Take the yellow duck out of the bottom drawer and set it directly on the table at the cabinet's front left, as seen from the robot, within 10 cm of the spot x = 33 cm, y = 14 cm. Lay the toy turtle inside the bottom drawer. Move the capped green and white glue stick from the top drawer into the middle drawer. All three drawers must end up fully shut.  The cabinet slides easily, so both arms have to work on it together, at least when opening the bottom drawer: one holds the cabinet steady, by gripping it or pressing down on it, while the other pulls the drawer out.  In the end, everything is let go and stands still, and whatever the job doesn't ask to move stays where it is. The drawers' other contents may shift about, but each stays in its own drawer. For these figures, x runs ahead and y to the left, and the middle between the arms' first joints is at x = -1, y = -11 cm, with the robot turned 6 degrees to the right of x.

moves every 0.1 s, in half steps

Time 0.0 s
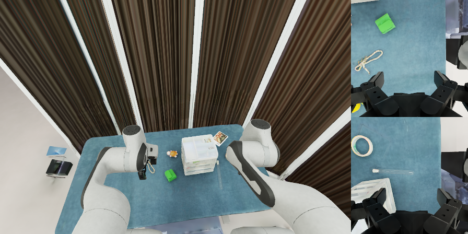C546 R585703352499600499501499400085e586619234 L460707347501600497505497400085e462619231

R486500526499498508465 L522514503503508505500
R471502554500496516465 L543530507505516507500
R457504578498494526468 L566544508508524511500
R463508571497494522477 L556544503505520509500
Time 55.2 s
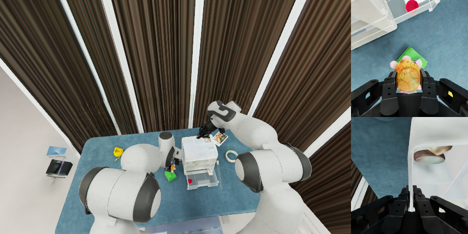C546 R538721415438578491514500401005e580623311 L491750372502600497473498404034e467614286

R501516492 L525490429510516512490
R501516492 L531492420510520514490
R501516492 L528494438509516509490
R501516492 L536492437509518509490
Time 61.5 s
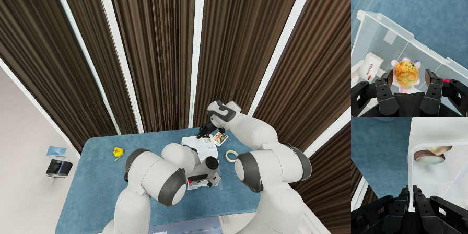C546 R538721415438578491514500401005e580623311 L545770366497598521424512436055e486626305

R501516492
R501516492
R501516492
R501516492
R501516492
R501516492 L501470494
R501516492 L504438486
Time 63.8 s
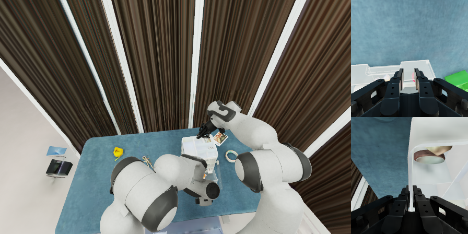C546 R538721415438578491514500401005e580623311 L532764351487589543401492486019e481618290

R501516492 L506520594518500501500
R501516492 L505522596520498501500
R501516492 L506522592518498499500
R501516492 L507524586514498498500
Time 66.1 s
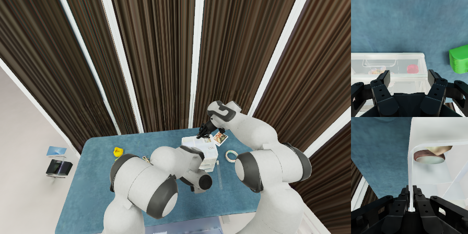C546 R538721415438578491514500401005e580623311 L526760371488583554402498481069e480619295

R501516492 L491496503497498493520
R501516492 L498500502497500493512
R501516492 L499500506497500493500
R501516492 L501500506
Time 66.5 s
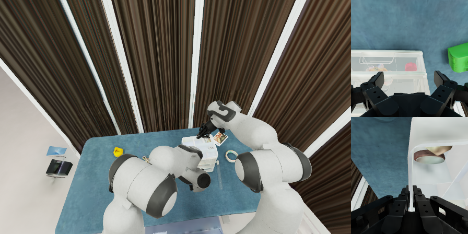C546 R538721415438578491514500401005e580623311 L525760372488583554402499480085e479619295

R501516492 L502500510
R501516492 L504500515
R501516492 L506500513
R501516492 L507502509
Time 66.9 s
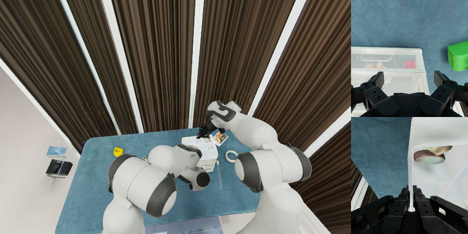C546 R538721415438578491514500401005e580623311 L524759374488583554402499479085e479619295

R501516492 L507504505
R501516492 L508504503
R501516492 L508504503
R501516492 L508504503
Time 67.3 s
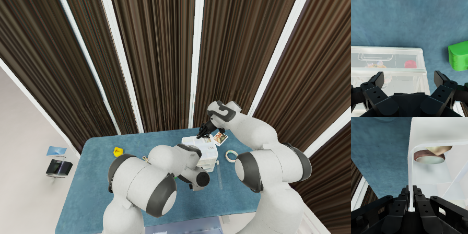C546 R538721415438578491514500401005e580623311 L525759374489583554402500480085e478619296

R501516492 L506504503
R501516492 L504506503
R501516492 L502506502
R501516492 L502506500
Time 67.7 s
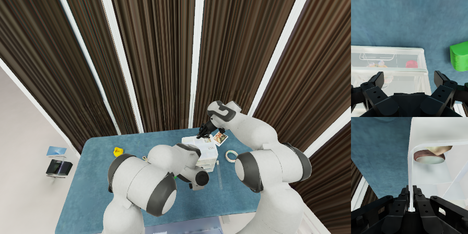C546 R538721415438578491514500401005e580623311 L525759374490584554402501480085e478619296

R501516492 L502504500
R501516492
R501516492
R501516492
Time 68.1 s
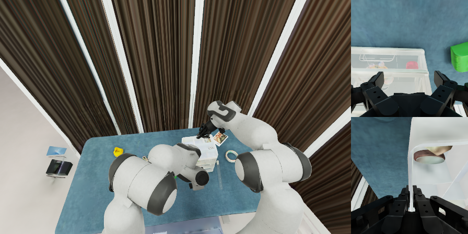C546 R538721415438578491514500401005e580623311 L525760374490584553402501481085e479619296

R501516492
R501516492 L500500500500500500472
R501516492 L500500500500500500472
R501516492 L500500500500500502476
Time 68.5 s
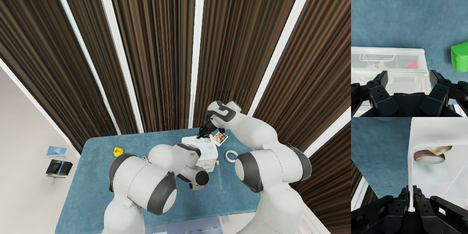C546 R538721415438578491514500401005e580623311 L525760374490584553402501481069e479619296

R501516492 L500500500500500500485
R502516490 L502500498500500500491
R502516490 L502500498500500500491
R502516490 L502500498500500500491
R502516490
R502516490
R502516490
R502516490
R502516490 L502500488
R502516490 L504500476
R502516490 L507500457
R502516490 L510500437
R502516490 L513500417498502500490
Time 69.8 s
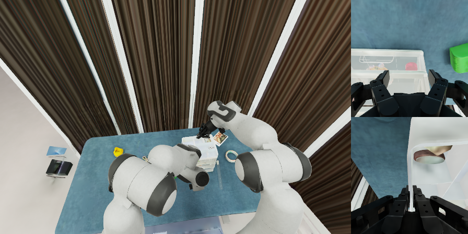C546 R538721415438578491514500401005e580623311 L525760372490584553402501481066e478619295

R502516490 L515500405
R502516490 L516500399
R502516490 L516500399496502499490
R502516490 L516500399
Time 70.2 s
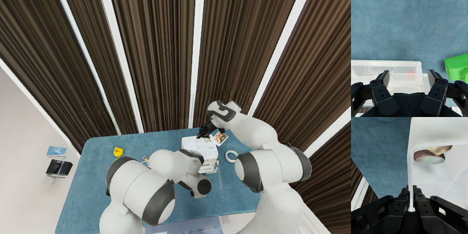C546 R538721415438578491514500401005e580623311 L527760362490584553402501481066e478617291

R502516490 L516500399
R502516490 L515500401496500499490
R502516490 L515500401
R502516490 L514498411
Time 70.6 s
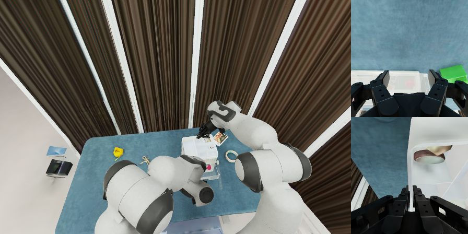C546 R538721415438578491514500401005e580623311 L528760352491585551402501481066e478615286

R502516490 L512498421
R502516490 L510498439
R502516490 L507498455
R502516490 L505498466
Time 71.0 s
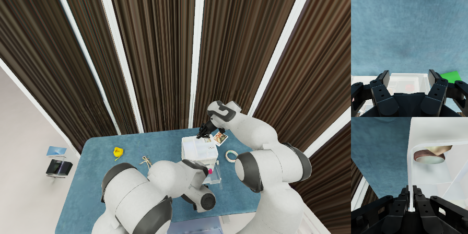C546 R538721415438578491514500401005e580623311 L529760346491586551402501481066e477615283

R502516490 L504498472
R502516490 L504498474500500500519
R502516490 L504498474500500500519
R502516490 L504498472500500500518
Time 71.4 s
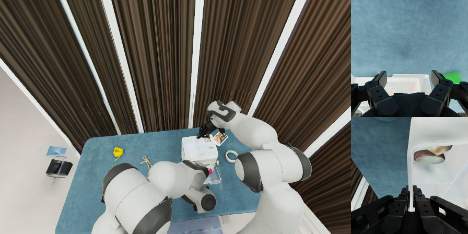C546 R538721415438578491514500401005e580623311 L530760344492586551402501482079e477615282

R502516490 L499498478500498500510
R502516490 L494492471494496499500
R502516490 L491484466490496498500
R502516490 L492446472489498490500
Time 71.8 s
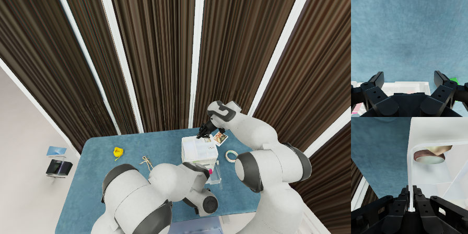C546 R538721415438578491514500401005e580623311 L532760339491588546402501481085e476614280

R502516490 L493408483492502485500
R502516490 L489382504497502479500
R502516490 L480368523503502478500
R502516490 L472404550510502489500
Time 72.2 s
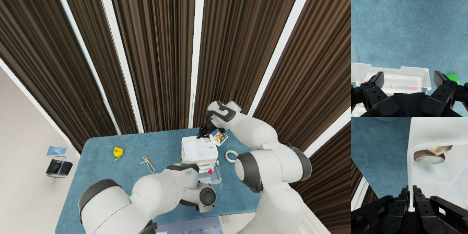C546 R538721415438578491514500401005e580623311 L533746341499590544402508480085e468612268

R502516490 L469444568514502500500
R502516490 L474480565513502506500
R502516490 L474504579512502514500
R502516490 L479514596514500516500
